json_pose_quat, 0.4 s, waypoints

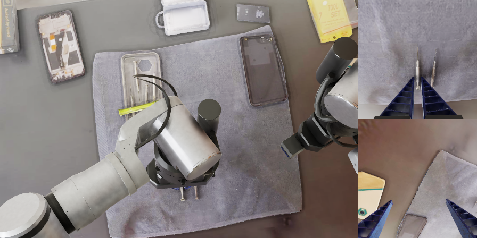R 338 -263 105, -13 1 -99, -40 91 6, 103. L 303 -7 15, -9 1 -100, -5 -100 0, 14. Camera 155 20 1117, 25 -4 -97, -15 -99 0
{"right": {"position": [0.338, -0.263, 0.105], "rotation": [0.063, 0.206, -0.976, -0.019], "gripper": 0.103}, "left": {"position": [0.303, -0.007, 0.015], "rotation": [0.002, -0.999, 0.027, 0.046], "gripper": 0.014}}

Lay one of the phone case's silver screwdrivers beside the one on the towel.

{"left": {"position": [0.309, -0.005, 0.052], "rotation": [-0.007, -0.996, 0.077, 0.039]}}
